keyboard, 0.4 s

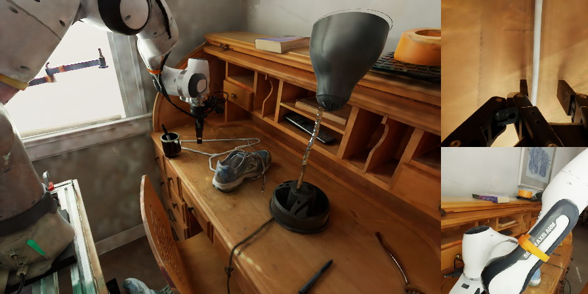R -94 529 918, -3 100 -2, 6 -2 -100, 34. Camera 547, 0 53 85, 100 0 0

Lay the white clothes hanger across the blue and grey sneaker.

> s1
